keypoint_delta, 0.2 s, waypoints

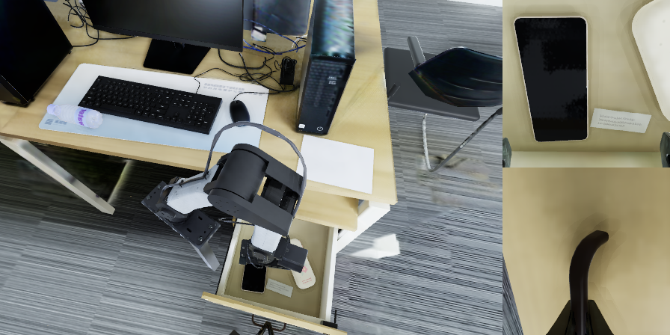R 44 903 -14, 20 54 82, 12 -84 53, 9. L 43 847 167, 5 100 3, 99 -5 -12, 97. Camera 683, 0 87 49, 100 0 0

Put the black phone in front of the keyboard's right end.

R500500500501492505499508495 L492515497504499510495498512
